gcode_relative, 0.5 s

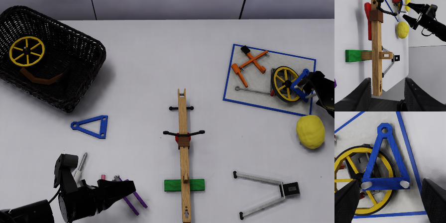R 469 -331 53, 52 25 -81, -43 -75 -50, 64. L 213 100 129, 36 -86 -37, -1 -40 92, 35. Camera 28 14 931, 40 0 -92, 1 -100 0

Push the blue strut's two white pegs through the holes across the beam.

T1 G91 G1 X5.1 Y2.7 Z-8.3 A0.1 B-0.3 C0.1 S24.0
